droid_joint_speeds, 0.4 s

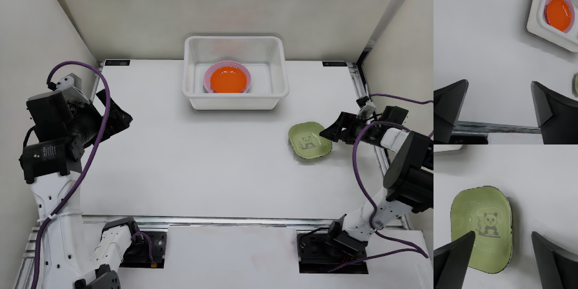R joints -27 104 54 -9 -47 -12, 377 -360 59, 65 49 -58, 20 -85 -49, 79. L joints 16 55 69 -52 16 -18, 262 320 296, 81 -6 -59, 23 -88 41, 87. Camera -98 45 877, 46 1 -89, 1 -100 0

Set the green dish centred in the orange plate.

[0.01, 0.05, -0.06, 0.11, 0.00, 0.01, 0.09, 0.00, 0.00, 0.00, 0.00, 0.00, 0.00, 0.00]
